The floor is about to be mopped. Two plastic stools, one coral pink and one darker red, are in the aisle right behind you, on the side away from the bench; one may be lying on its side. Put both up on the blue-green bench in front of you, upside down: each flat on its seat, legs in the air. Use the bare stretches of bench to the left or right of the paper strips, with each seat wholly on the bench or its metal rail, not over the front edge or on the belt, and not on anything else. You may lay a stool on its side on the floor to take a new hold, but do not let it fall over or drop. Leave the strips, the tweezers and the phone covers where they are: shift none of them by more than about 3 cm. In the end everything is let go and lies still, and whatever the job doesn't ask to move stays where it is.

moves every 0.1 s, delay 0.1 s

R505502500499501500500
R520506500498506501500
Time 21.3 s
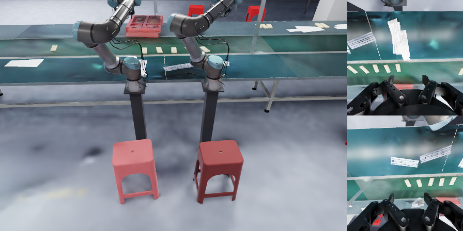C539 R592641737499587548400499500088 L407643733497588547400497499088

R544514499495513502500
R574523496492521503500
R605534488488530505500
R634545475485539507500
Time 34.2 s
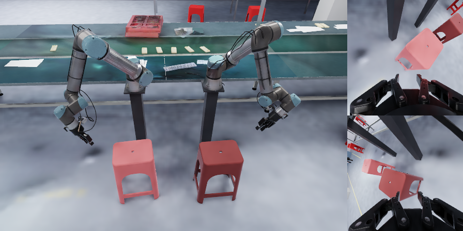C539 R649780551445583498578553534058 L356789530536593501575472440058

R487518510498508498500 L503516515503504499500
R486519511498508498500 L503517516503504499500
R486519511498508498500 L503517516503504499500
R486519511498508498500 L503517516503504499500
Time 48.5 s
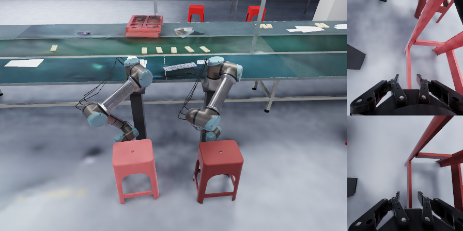C539 R582897565511599487509486401058 L416898568531594489514484402058

R502519488497499500500 L506518492
R502520491 L507519495
R502520493 L506519496
R503519495 L506518497
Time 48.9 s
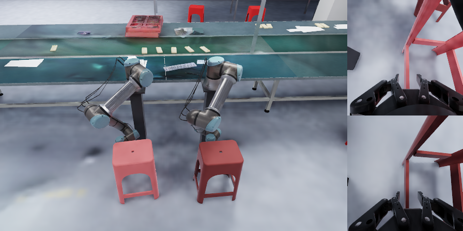C539 R582901562512598485510484402058 L418903566531594488514483403058

R502516496 L505515498
R502514497 L505513499
R502513498 L504512499
R502513498 L504511499
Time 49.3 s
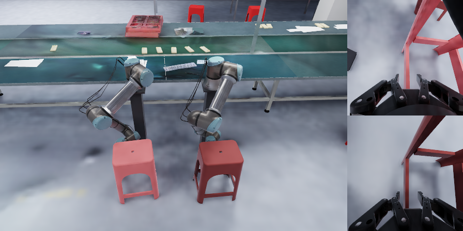C539 R583905561512598485510483402058 L419906565531594488514483403058

R502512498 L504511499
R502512498 L504510499
R502511499 L503509499
R501508499 L503507499
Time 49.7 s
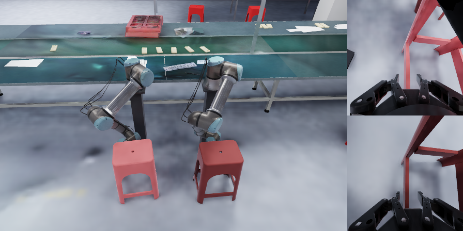C539 R583908560512598485510483402058 L420909565531594488514483403058

R501507499 L502506499
R501507499 L502506500
R501507499 L502506500
R501506500 L502506500
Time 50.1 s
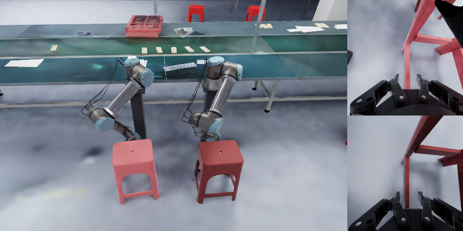C539 R583910560512598485510483402058 L420910565531594488514483403058

R501506500 L502505500
R501505500 L502505500
R501505500 L502504500
R500504500 L502504500
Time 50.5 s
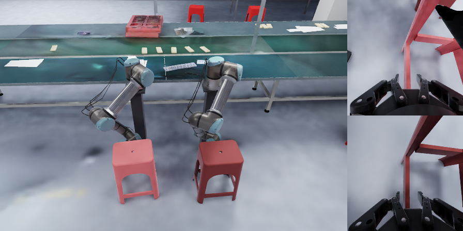C539 R583911560512598485510483402058 L421912565531594488514483403058

R500504500 L502503500
R500504500 L502503500
R500504500 L501503500
R501504499 L501504499
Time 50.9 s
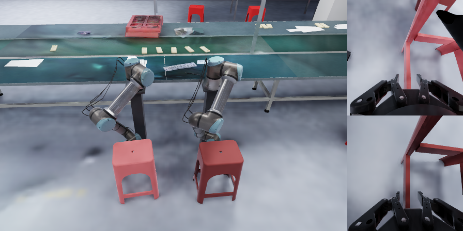C539 R583912560512598485510483402058 L421912565531594488514483403058

R501504499 L501504499
R501504499 L501504499
R501504500 L502504500
R501504500 L502504500
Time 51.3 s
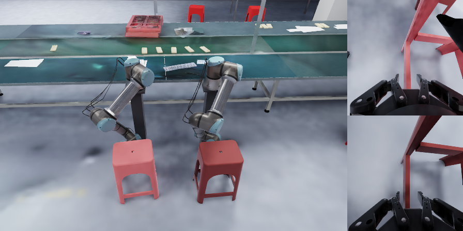C539 R584913560512598485510483402058 L421913565531594488514483403058

R501504500 L502503500
R500503500 L501503500
hold
hold
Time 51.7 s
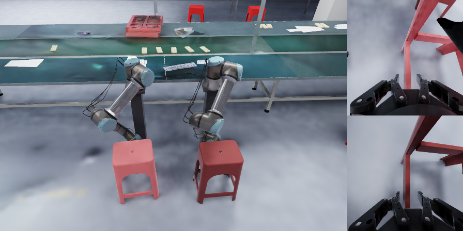C539 R584914559512598485510483402058 L422914564531594488514483403058

hold
hold
hold
R500500500500500500460 L500500500501500500460
R500500500500500500460 L500500500500500500460
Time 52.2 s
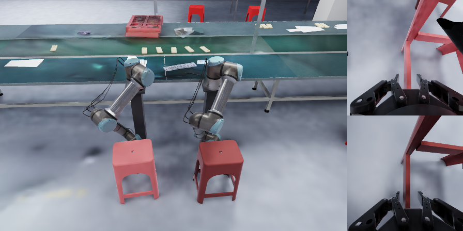C539 R584914559512598485510483402058 L422914565531594488514483403058

R500500500500500500460 L500499500500500500460
hold
R500500500500500500460 L499499500500500500460
R500499500500500500468 L499499500500500500468
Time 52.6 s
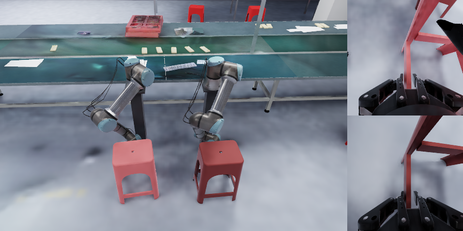C539 R584914560512598485510484402019 L422914565532594488514483403019

R500499500500500500481 L499499499500500500481
R500499500499500500481 L499500499500500500481
R500499500499500500481 L499500499500500500481
hold
hold
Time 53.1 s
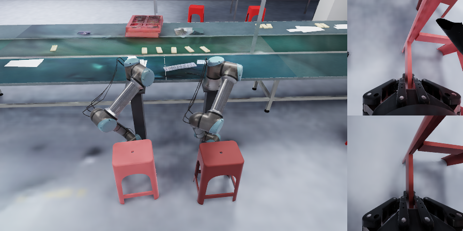C539 R584914560512598484510483402020 L422914565532594488514483402019

hold
hold
hold
hold
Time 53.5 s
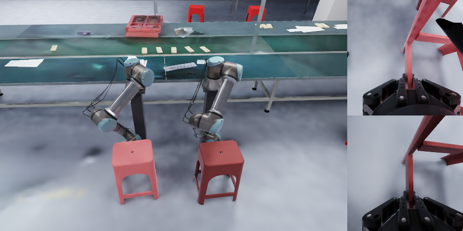C539 R584914560512598484510483402020 L421914564531594488514483402019

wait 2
R503496497500499500490 L498496498499501500490
R505492494499497500490 L495491495498502500490
R508488491498496500490 L492487492497504500490
R508485487497496500490 L489484490496505499490
R509483486496495500490 L487482488495505499490
R509483486496495499490 L487482488495505499490
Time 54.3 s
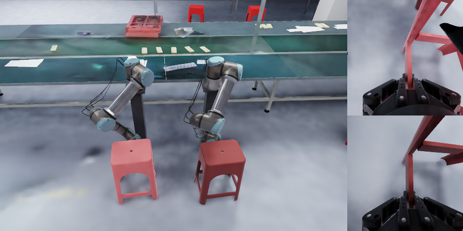C539 R586911558512598483513481403020 L420911563531594485511481403019

R509482485496495499490 L486481488495505500490
R508484487496496499490 L488483489495504500490
R509483487496496500490 L487483489495505500490
R509483487496496500490 L487483490496505500490
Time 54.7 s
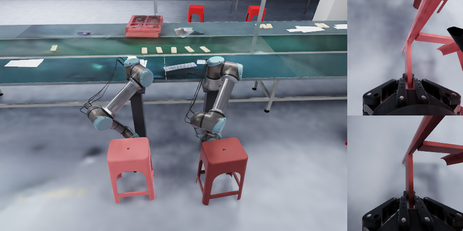C539 R588908555514597480516478404020 L417907560531593480507477403019

R510483487496495500490 L486482490496505500490
R510482487496495500490 L485482490496505500490
R511482487496495499490 L485481490496505500490
R511482487496495499490 L485481490495505500490
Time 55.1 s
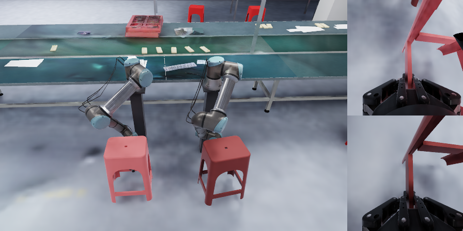C539 R591904553515596478520475405020 L413903557530592476504473404019

R511482487496495499490 L485481490495505500490
R510483488496495499490 L486483491496505500490
R510483488496495500490 L486483491496505500490
R511483488497495500490 L485483492496505500490
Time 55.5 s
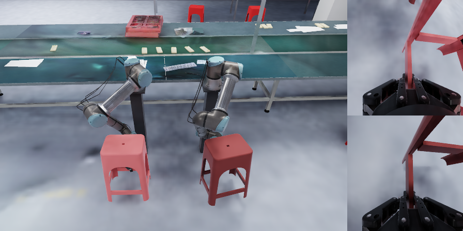C539 R594900550517596476523472407020 L410899555529591471500470405019

R511482488497495500490 L485482492496505500490
R512482488497495499490 L484482492496505500490
R512482489497495499490 L484481492496505500490
R512481489496496499490 L483481492496505500490
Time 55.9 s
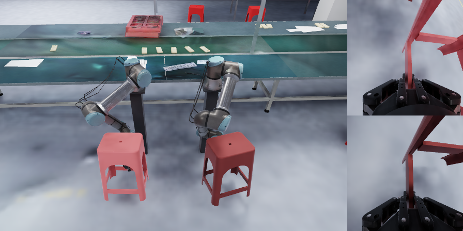C539 R596896548518595474527470409020 L407895553528590467496467406019

R512481489496496499490 L483481492497505500490
R511483489497496499490 L485483493497504501490
R511483490497496499490 L485483494497504501490
R512483490497495499490 L484483494497504501490
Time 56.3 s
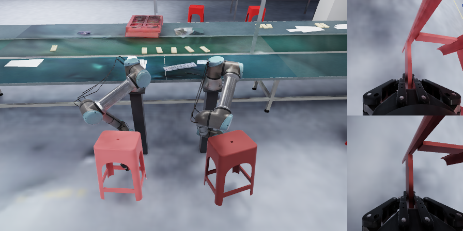C539 R599892546520594473530467410020 L403891551527589464492465407019

R512482490497495499490 L484482494497505501490
R513482490497495499490 L483482494497505500490
R513482490497495500490 L483481494497505500490
R513481490497495500490 L482481494497505500490
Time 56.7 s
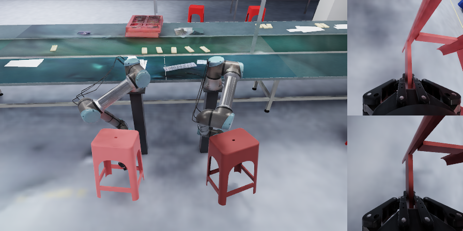C539 R602888544522593471533465412020 L399887550525589461489462408019

R513481490497495500490 L482481495497505500490
R512483491497496499490 L484483495497505501490
R512483491497496499490 L484483496497505501490
R513483491497496499490 L484483496497505501490
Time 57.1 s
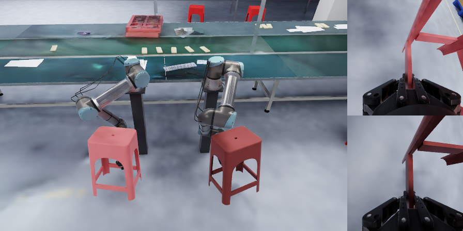C539 R606884543524593470536463414019 L395882548523588458485460409019

R513482491497496499490 L483482496497505501490
R514482491497496499490 L482482496497505501490
R514481491497495499490 L482482496497505501490
R514481492497495499490 L482482496497505500490
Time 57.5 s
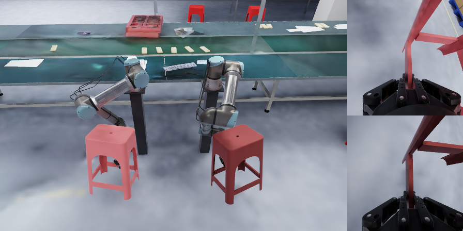C539 R609880541526592469539461416019 L391878547521587455482458411019

R514481492497495499490 L482482496497505500490
R513483492498496499490 L483483497497504500490
R513483492498496499490 L483483497498504501490
R513483493498496499490 L482483498498505501490
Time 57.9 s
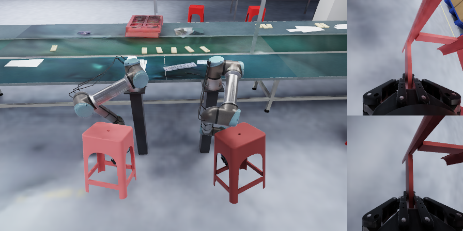C539 R612876540528591468541459419019 L387874546519586452479456413019

R514482493498496499490 L482482498498505501490
R514482493498496499490 L481482498498505501490
R515481493497496499490 L481482498498505501490
R515481493497496499490 L481482498498505501490
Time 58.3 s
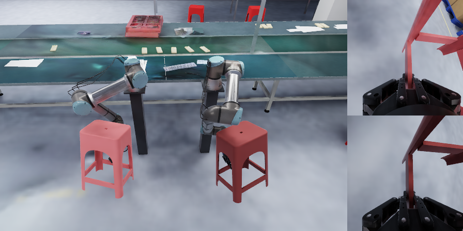C539 R615872538529590468544458421019 L383870546516585450476454414019

R515481493497495499490 L481482498497505501490
R514483493498496499490 L483483498498505500490
R514483494498496499490 L483483499498505500490
R514483494498496499490 L483483499498505500490
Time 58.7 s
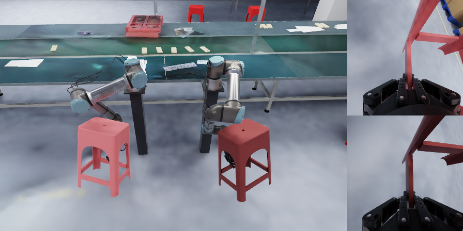C539 R619868537531589467546456423019 L379866545514584448472453416018

R514482494498496499490 L482483500498505501490
R515481494498496499490 L481482500498505501490
R515481494498496499490 L481482500498505501490
R515481494498496499490 L481482500498505501490
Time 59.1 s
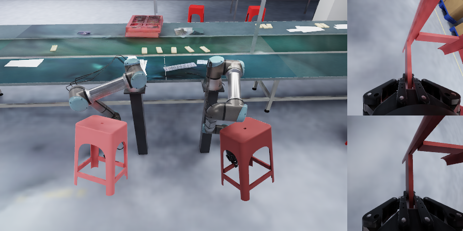C539 R622864536533588467548454425019 L375862545511584446469451418018

R515481495498496499490 L481482500498505501490
R514483495498496499490 L482484500498505501490
R514483495498496499490 L482484500498505501490
R514483495498496499490 L482484501498505501490
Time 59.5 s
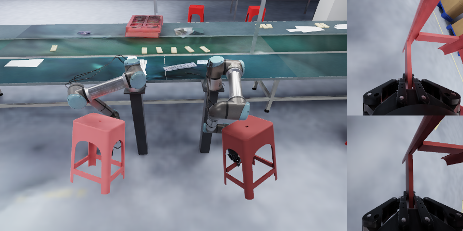C539 R626860536535588467550453427019 L370859545509583445466450420018

R515482495498496499490 L481483501498505501490
R515481496498496499490 L481482501498505501490
R516481496498496499490 L481482501499505501490
R516481496498496499490 L481482501499505501490
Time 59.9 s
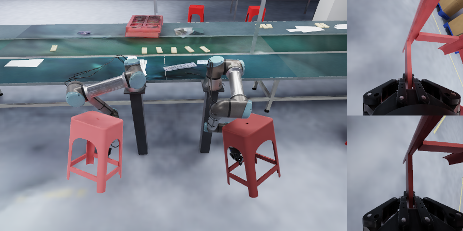C539 R629856535537587467552452430018 L366855545506582443464449422018

R516481496498496499490 L481482502499506501490
R515483496498497499490 L482484502499505501490
R515483496498497499490 L482484502498505501490
R515483496498497499490 L482484502498505500490
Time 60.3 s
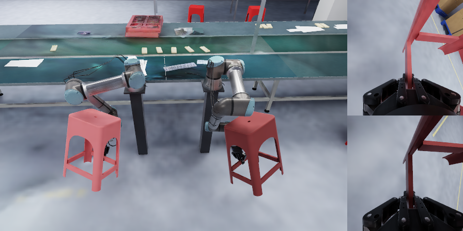C539 R633852535539586467554450432018 L362851545503582442461448424018

R515482496498497499490 L481483502498505500490
R515482497499497499490 L481483503499506500490
R516481497499496499490 L481483503499506501490
R516481497499496499490 L481483503499506501490
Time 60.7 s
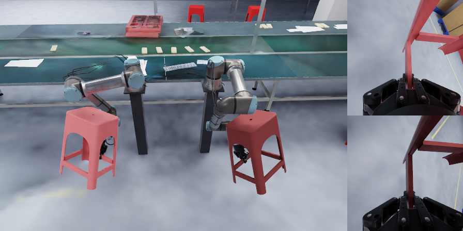C539 R637848534540586467555449434018 L358847546500581441457447427018

R516481497499496499490 L480483503499505501490
R515483498499497499490 L482484503499505501490
R515483498499497499490 L482484503499505501490
R515483498499497499490 L482484504499505501490
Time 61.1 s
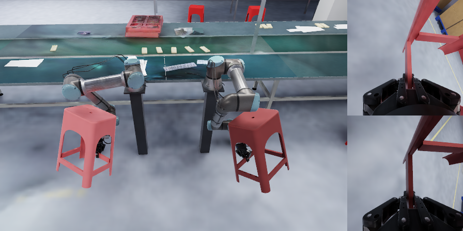C539 R640844534542585468557448436018 L353843546497580441455446429018

R515483498499497499490 L481483504499505501490
R516482498498497499490 L481483504499506501490
R516482498498497499490 L480483504499506501490
R516482498498497499490 L480483504499506501490
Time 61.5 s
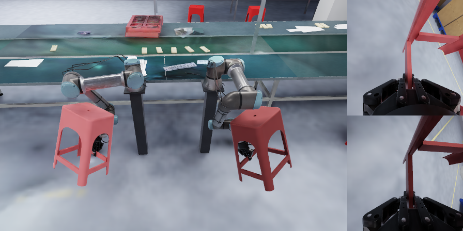C539 R644840534543584468558447438018 L349840547494580440452445432018

R516481498498497499490 L480483505499506501490
R515483498499497499490 L482484504499505501490
R511487498 L487488504499504500490
R508491499 L491492502
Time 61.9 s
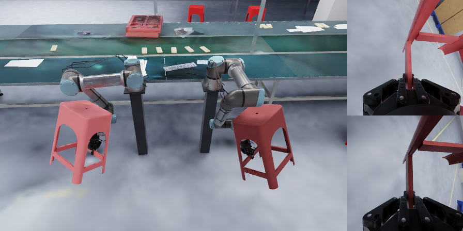C539 R647836534545584468559446440018 L344836548491579440449444434018

R504495499 L495495501
R502497499 L497497501
R501498499 L499498501
R501498499
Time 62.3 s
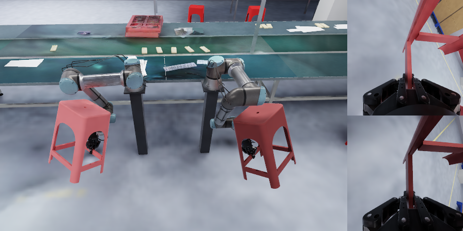C539 R648835534545583469559446440018 L343835548490579440448444435018

hold
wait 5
R504496500 L495496501500501501490
R507492501499499499490 L491493502500502501490
R511488501 L486489503500504501490
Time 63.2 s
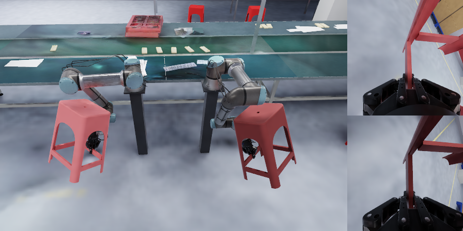C539 R649834533545583469559445441018 L343834548490579440448444435018

R513486501 L483487504500505501490
R515484500499498499490 L482485505500506501490
R515483500499498499490 L481484505499506501490
R516483500499497499490 L481484506499506501490
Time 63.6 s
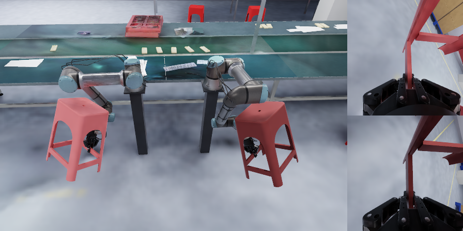C539 R652831534547583469559444442018 L339831549487579440446443438018

R514485500499497499490 L483485505499505500490
R515484500499497499490 L483485505499505500490
R515484501 L483485505500506500490
R515484501499498499490 L482485506500506500490
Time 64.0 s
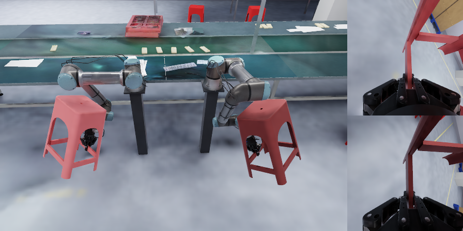C539 R656827534548582469560444444018 L335827550484578440444443441018

R515483501 L482485506500506501490
R515483501499498499490 L481485507500506501490
R516483501 L481485507499506501490
R516483501499498499490 L481484507499506501490
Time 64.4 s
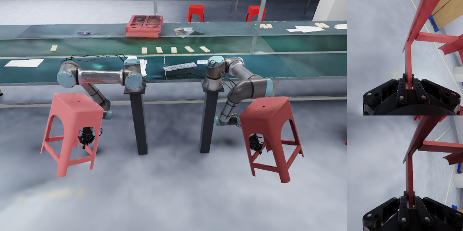C539 R660823534549581469561443445018 L330823551480578440441442444018

R514485501 L482486506499506501490
R514485501499498499490 L482485506500506500490
R514485502 L482485506500506500490
R515484502 L482485507500506500490
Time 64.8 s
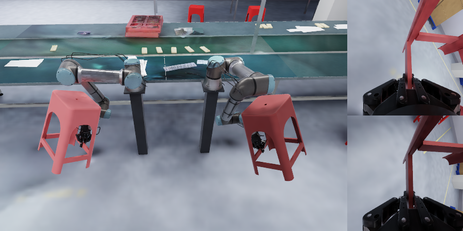C539 R663819535550581469561442446018 L326820552477577441439441447018

R516483502499499499490 L482485507500506500490
R516483502 L482485507500506501490
R515483502498499499490 L482485507500506501490
R515483502 L481485507499507501490
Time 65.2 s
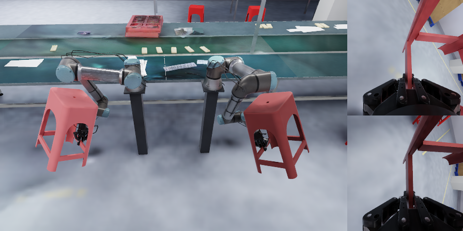C539 R667815535551580469561441447018 L322816554474577442436441450018

R514484501499498499490 L482486507499506501490
R514484501 L482486507499506501490
R514484501 L482485507500506501490
R515484502499499499490 L482485507500506501490
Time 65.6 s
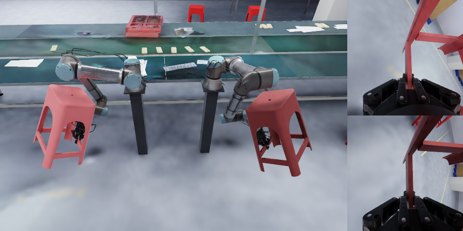C539 R670811536552580469561440448018 L317813555471576443434440454018

R516484502 L482485508500506501490
R516483502 L481485508500507501490
R516483502499499499490 L481484508500507501490
R515483502 L481484508500507501490
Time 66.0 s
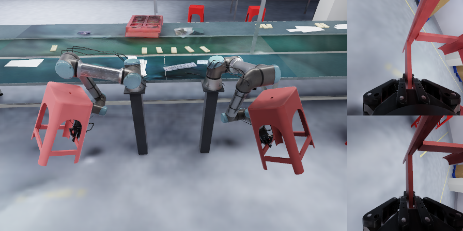C539 R674807536553579469561439449018 L313809557467576444433440457018

R514485502 L483485507499506501490
R514485502499499499490 L483486507499506501490
R514484502 L482486508499506501490
R515484503 L482485508500506501490
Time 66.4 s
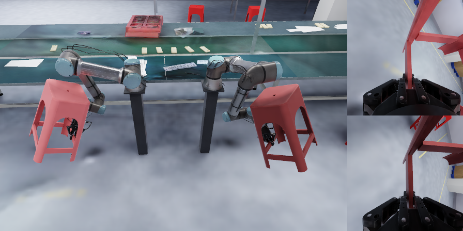C539 R678804537554578469561438450018 L309806558464576445431439461018

R515483503499499499490 L481485508500506501490
R515483503 L481485508500506501490
R515483503498500499490 L481485508500507501490
R515483502 L481485509500507501490
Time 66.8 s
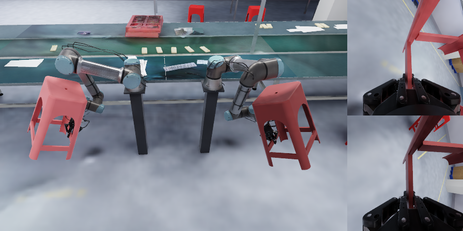C539 R681800538555578469561438451018 L305802560461575447430438465018

R514485502 L482486508500506501490
R514484502499500499490 L482486508499506501490
R514484502 L482486508499506501490
R515484503499500499490 L482485508499506501490
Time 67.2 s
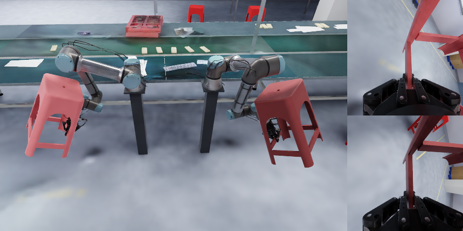C539 R685796539555577468560437451018 L300798562457575449429437469018

R515484503 L481485509500507501490
R515483503499500499490 L481485509500507502490
R515483503499500498490 L480485509500507502490
R516483503 L480485509500507502490
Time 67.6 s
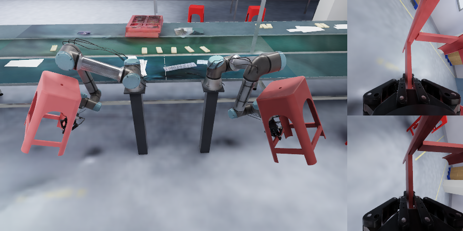C539 R688792540556576468560436452018 L296795564454574451428437473018

R514484502 L482485508500506502490
R514484502499500499490 L482485508499506502490
R514484502 L482485508499506502490
R515484503498500499490 L481485509499506502490
